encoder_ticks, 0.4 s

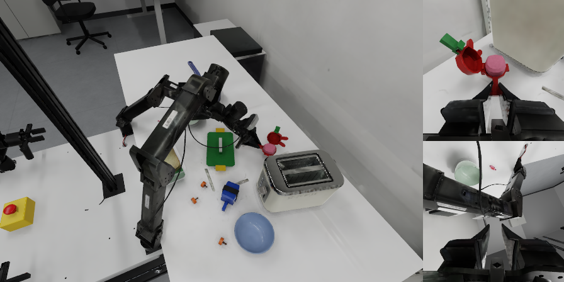R joints 35 112 131 -71 -54 152, 278 59 314, -18 88 -45, -96 -4 29, 22. L joints -37 140 120 -12 12 13, 530 -123 71, 54 -65 -53, -79 -61 -7, 12. Camera 123 -568 798, 24 58 -78, 92 -39 0
2451,3317,3542,1237,1437,3781,22,1632,3646,3416,1912,2181,2199,12

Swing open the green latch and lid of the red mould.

2451,3317,3542,1237,1437,3781,24,1570,3675,3421,1937,2061,2064,0
